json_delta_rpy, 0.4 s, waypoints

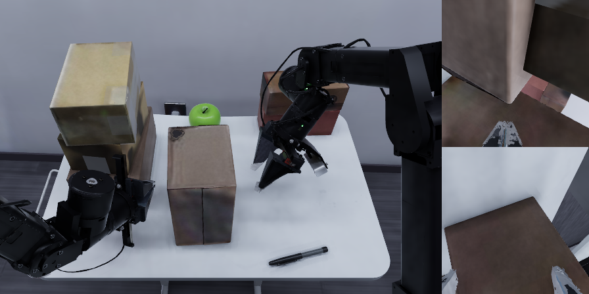R 309 -103 117, -38 51 -77, -91 -4 41, 74. L 278 113 113, 78 -41 -47, 52 1 85, 0. Camera -120 -4 698, 65 -3 -76, -2 -100 2

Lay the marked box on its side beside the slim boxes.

{"right": {"position": {"x": -4.4, "y": -0.5, "z": 2.8}, "rotation": {"roll": 0.1, "pitch": 1.3, "yaw": -0.2}}, "left": {"position": {"x": 1.0, "y": -0.9, "z": 1.9}, "rotation": {"roll": -0.4, "pitch": -0.2, "yaw": -0.1}}}
